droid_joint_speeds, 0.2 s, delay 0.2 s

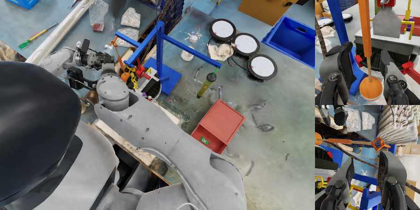R joints 47 -64 -8 -120 -24 -5 37, 351 135 483, 48 74 -47, 52 19 83, 32. L joints 83 -35 -82 -90 56 -56 28, 425 255 277, 45 -89 6, -89 -45 -5, 34. Camera 190 -218 992, 25 18 -95, 58 -81 0

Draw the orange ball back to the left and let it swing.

[0.00, 0.00, 0.00, 0.00, 0.00, 0.00, 0.00, 0.73, -1.39, 0.25, 1.69, 0.18, -0.01, 0.00, 0.50, 0.72]
